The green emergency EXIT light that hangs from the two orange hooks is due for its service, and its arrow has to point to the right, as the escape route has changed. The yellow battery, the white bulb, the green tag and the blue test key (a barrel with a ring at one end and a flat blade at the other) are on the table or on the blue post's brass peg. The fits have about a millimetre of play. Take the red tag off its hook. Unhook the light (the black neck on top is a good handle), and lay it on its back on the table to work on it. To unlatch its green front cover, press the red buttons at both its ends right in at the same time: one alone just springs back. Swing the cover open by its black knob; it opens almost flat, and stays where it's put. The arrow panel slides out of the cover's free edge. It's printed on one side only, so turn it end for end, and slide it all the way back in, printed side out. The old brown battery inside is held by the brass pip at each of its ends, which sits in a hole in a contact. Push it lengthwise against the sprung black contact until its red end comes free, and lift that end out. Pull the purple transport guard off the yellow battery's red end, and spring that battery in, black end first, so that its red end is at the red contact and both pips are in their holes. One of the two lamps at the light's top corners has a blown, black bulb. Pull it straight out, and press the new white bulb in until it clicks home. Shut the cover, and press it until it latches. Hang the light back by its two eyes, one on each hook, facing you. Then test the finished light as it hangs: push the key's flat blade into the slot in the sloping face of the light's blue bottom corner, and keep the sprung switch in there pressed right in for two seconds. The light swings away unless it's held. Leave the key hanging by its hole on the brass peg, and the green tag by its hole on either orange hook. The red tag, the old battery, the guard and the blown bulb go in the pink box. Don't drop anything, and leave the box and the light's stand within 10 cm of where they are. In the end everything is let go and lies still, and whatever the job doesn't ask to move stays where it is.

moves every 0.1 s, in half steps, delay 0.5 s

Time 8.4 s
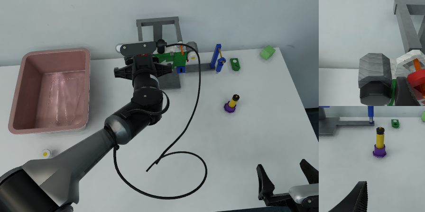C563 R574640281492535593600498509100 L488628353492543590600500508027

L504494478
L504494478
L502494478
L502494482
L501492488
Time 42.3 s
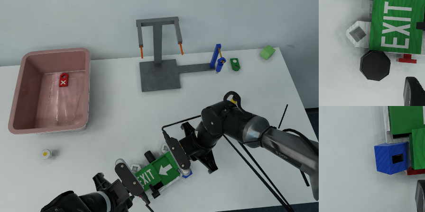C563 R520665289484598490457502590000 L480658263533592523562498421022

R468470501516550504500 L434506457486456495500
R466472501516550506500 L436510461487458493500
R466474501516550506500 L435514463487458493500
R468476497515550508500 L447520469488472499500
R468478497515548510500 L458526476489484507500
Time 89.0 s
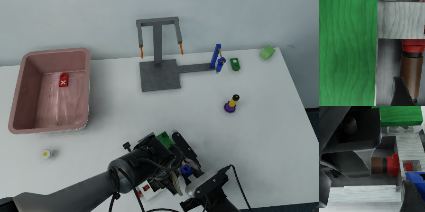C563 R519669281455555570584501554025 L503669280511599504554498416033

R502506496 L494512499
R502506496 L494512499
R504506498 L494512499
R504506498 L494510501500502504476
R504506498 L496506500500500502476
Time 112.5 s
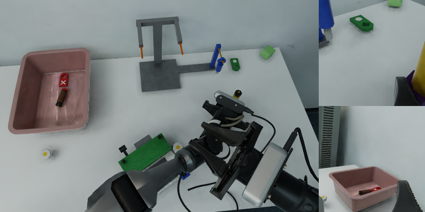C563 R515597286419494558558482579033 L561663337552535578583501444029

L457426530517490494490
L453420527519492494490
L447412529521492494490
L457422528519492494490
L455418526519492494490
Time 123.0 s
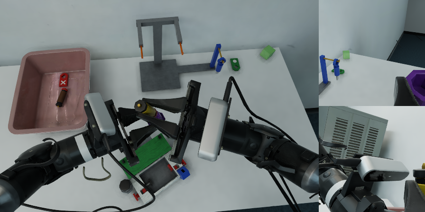C563 R489587294405480524529473592020 L498610297591507542542499409029

R502490496
R502494498
hold
hold
hold
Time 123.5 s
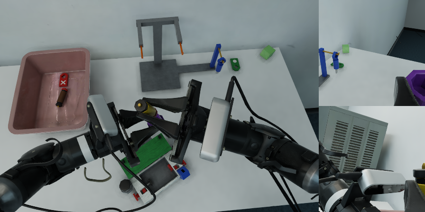C563 R490585293405478523529473592020 L498613297590510542542498409029

hold
R513516513501508494490 L473498511504490502490
R523530526503516488490 L443496524506482505490
R527536531504518484490 L435492528508480505490
R514546546504524478490 L435486546509474507490
R498550556505526474490 L440488558511470509490
R490550555505526474490 L448490561511470509490
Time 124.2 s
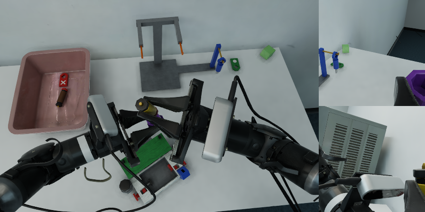C563 R490584293406477523529473592020 L498613297590510542542497409029

R488552559503526472490 L443484569513466507490
R486556561503526468490 L436482574513464507490
R488554557503524470490 L437486570509466507490
R491558553501522468490 L433492570507464509490
R491562551501522466490 L427494569505464511490
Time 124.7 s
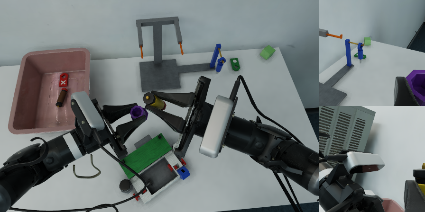C563 R493589299407484534538467587020 L488615304583515554554502416029

R491560545499520468490 L429494563505466511490
R494562542499518466490 L426496559503466510490
R494566540498518464490 L420498558503464512490
R497564534497516466490 L424498553501466512490
R497568530498514464490 L419502550499466512490
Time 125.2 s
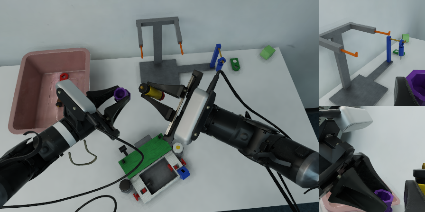C563 R491597310412499548544458579020 L478615316568517571570511430029

R497570526496512461490 L415504548497466512490
R498566522496510463490 L417504542497468510490
R500568518494508461490 L414506538495468510490
R501570514494506459490 L412508535493466511490
R501566510494504463490 L416508532493468509490
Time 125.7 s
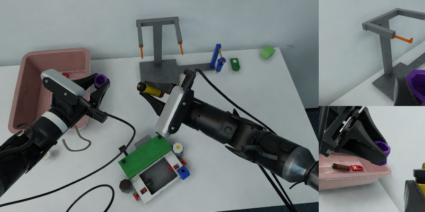C563 R490608317420517558543449574020 L464617327549523584582519447029

R504570502492502461490 L413512525489470509490
R504572498490500459490 L409514523487470509490
R504566496492500463490 L418514518487472509490
R507568493490498461490 L418518512483472508490
R507568489488496459490 L415524508479472506490
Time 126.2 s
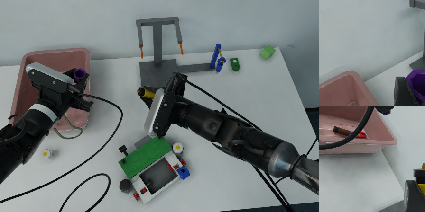C563 R490620320429536561534442574020 L449621334529531591590524463029

R507560489490496463490 L423520504481474504490
R508564481488492461490 L424526496478476502490
R509568473484490460490 L424530492474476501490
R509558475485490466490 L437524492478480500490
R509560467483488464490 L443530486472484495490
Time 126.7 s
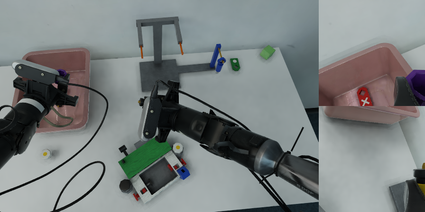C563 R490631319440554559521440577020 L433627337509543590594527477029

R510564459482484460490 L444536478467484491490
R511568447478480456490 L456544474461490484490
R514570441475478453490 L471550471460496476490
R517564435474476455490 L494560483467504471490
R519560432472474457490 L509566495471508467490
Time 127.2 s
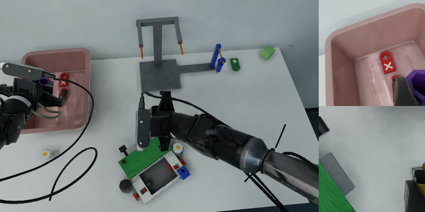C563 R492642314451571551503444582020 L420635335495560580596526487029

R519552432474474461490 L513572511484508476490
R518544436475476465490 L512572523493504485490
R516536445479478472490 L505560527501502494490
R517530447479480474490 L497554532
R517526451480480476490 L495548534506498501490
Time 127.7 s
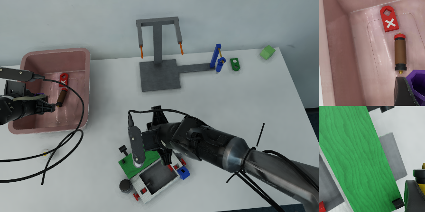C563 R493653303466588534480458589020 L414647329501580561598510485029

R517524453482482476490 L495542532506496501490
R516522459484484478490 L495532530506498501490
R515518473487488485490 L496514524506498501490
R515516473487488485490 L496498520506498503490
R515514471487488485490 L494490516506498503490
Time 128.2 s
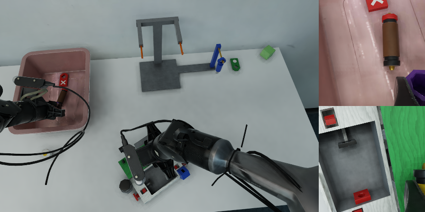C563 R495659292479596516461476589020 L417663331511584554598499482029

R515514471487488485490 L495486514
R517514472487488485490 L495488512
R515514473489488487490 L495488512
R515514475489488487490 L495490510
R515514475489488487490 L497492506
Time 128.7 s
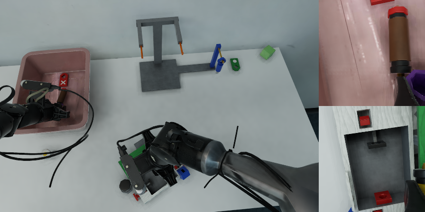C563 R495661286485599508452486587020 L417671334511583554598499482029

R514512479489490487490 L500496504
R514510483491494489490 L498496502
R513510489495496491490
R513510491495496491490 L500498500500500500514
R513510491497496492490 L500498500500500500514
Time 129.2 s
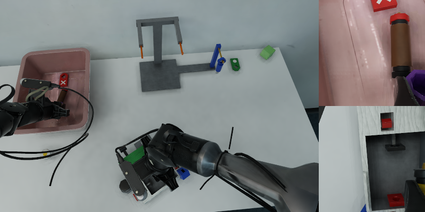C563 R496662281489599501447493584020 L417670335510583556598500482029

R513510493497496492490 L500498500500500500510
R511508493497496494490
R508506497499498494490
R506502499
R502502500
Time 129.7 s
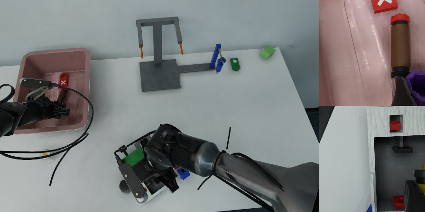C563 R496662280491600499445496583020 L416669335510582556599500483036

hold
hold
hold
hold
hold
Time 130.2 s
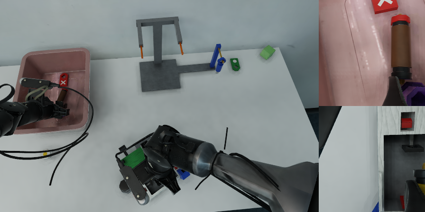C563 R498664278494600497444500583020 L416669335510582556599500483041

hold
hold
L496456483
L491412469
L489386451502500504500
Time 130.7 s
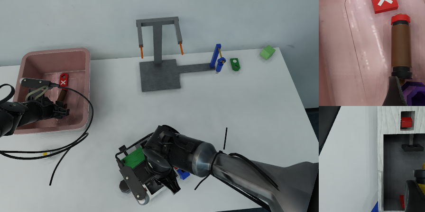C563 R498664279495600497443499582020 L416669335510582556599500483041

L490386437499500508500
L491414431506498521500
L491438429511498531500
L502462438519504534509
L515468451525508533509
L528470461531516527500
L540470466536520524500
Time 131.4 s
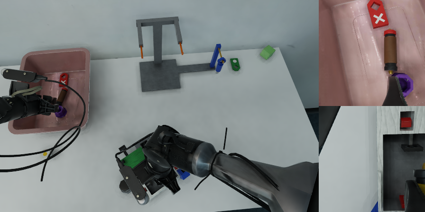C563 R498664279495600497444499583020 L416649330507580559598505482041

L554472465536526518500
L564474462535530514500
L572478459531532507500
L577480457528536503500
L561488468520528500500
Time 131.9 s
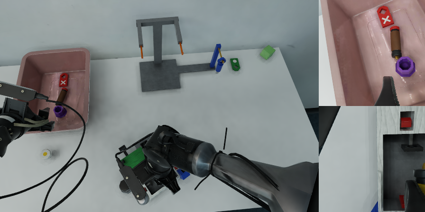C563 R498664279495600497444499583020 L418639318494570571594529479050

L562492466519528496500
L566494458517530494500
L562496458515528493500
L567500454513530493500
L567502448511530491500
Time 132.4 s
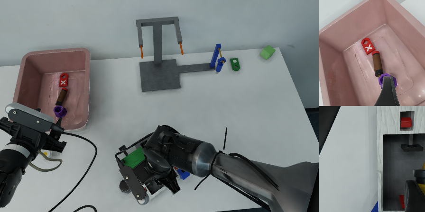C563 R498664279495600497444499583020 L430634309505553585585542469050

L565504448509528491500
L566514446503530490500
L566524442499530490500
L564528442497530490500
L560540440491530491500
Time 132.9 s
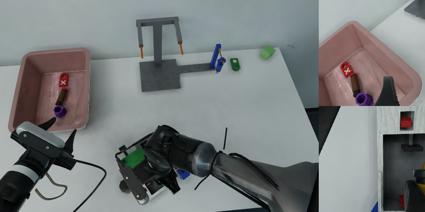C563 R498664279495600497444499583020 L442632301523543587579544457050

L554550443485528490500
L552554445481526490500
L546566446475524491500
L542574446469522493500
L533570451468518495500
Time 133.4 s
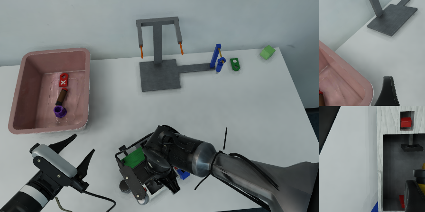C563 R498664279495600497444499583020 L455635290542540581571540443050

L529572451466516495500
L525570454466512495500
L520566456468510497500
L515548467476508498500
L511540469480506498500
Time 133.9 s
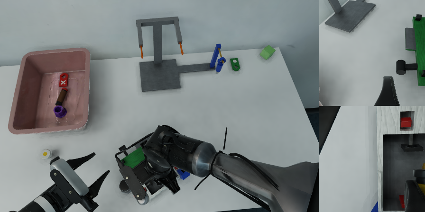C563 R498664279495600497444499583020 L464646280557548567562529427050

L509536469480506496500
L509534469480504496500
L509532471482504498500
L507528475484502498500
L506526477486502499500
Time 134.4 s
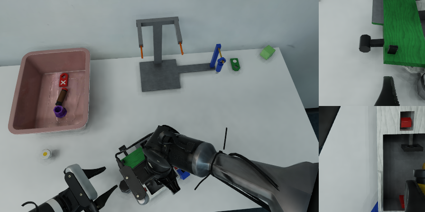C563 R498664279495600497444499583020 L467656274562558554557514419050

L504526476486502499500
L504524476486502497500
L504522478486502497500
L504518482490502497500
L502514484492500497500
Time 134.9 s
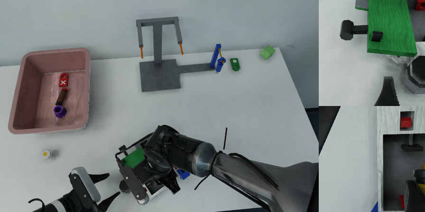C563 R498664279495600497444499583020 L469661270563562547555507417050

L501510488
L499508488
L499508490
L499508490
L499508492
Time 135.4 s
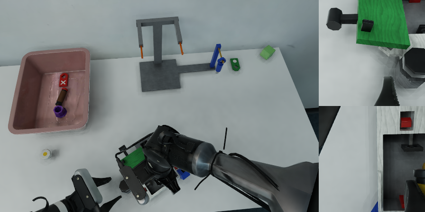C563 R498664279495600497444499583020 L469663268564564542554502416050

L500504496
hold
hold
hold
hold
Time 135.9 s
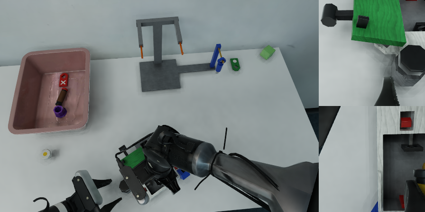C563 R498664279495600497444499583020 L470664267565564541553500415050

L511510507
L521518514
L522520518502502502500
L524514524
L522510522
L520506518
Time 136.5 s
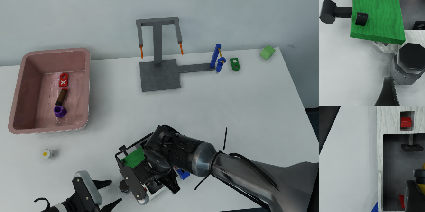C563 R498664279495600497444499583020 L470665266565564541554499416050

L515502516
L515502514
L517504514
L519506516
L517504516
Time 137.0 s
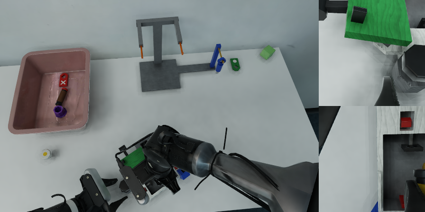C563 R498664279495600497444499583020 L473669268564566540554499416050

L513500513
L509496509
L507494507
L507494507
L507494507
